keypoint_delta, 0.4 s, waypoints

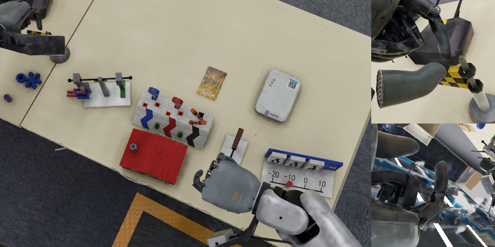R 53 986 181, -4 73 68, -100 -4 -2, 24, tips -47 149 34, -12 174 84, -19 121 31, -40 123 35, -59 115 34. L -355 1102 551, 18 98 0, -16 2 -99, 12, tips 45 -121 81, 40 -143 116, 16 -111 61, -1 -116 67, -23 -112 66. Camera 1228, 0 96 28, 100 0 0

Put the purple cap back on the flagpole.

R500500500504501500495500500i500500500r500500500 L497489500499500495501499506t500500500i500500500
